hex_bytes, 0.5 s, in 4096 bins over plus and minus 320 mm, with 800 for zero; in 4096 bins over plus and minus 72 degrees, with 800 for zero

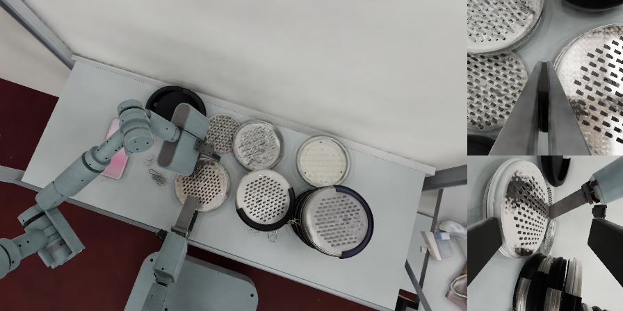R -103 842 22, 30 32 90, 11 -95 30, 88. L -51 872 162, 48 87 -13, -31 2 -95, 0. Camera 914, 0 98 19, 100 0 0

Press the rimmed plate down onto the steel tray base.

7F77FA8068008008000007FF7FD815800800800FFF
